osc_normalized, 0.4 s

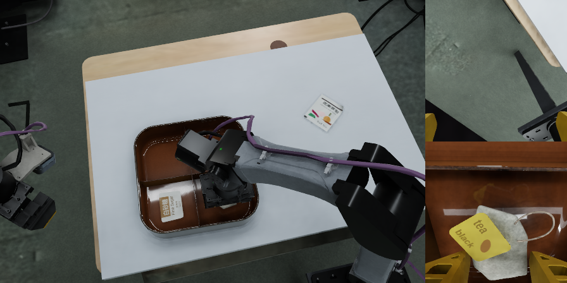R 229 -70 40, 1 0 -100, -3 -100 -1, 44. L 260 312 170, -1 0 -100, -65 -76 0, 92. Camera -3 8 852, 41 -9 -91, -21 -98 0

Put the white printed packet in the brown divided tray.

[0.000, -0.001, 0.074, 0.004, -0.004, -0.001, -0.18, 0.000, 0.000, 0.000, 0.000, 0.000, 0.000, -1.00]
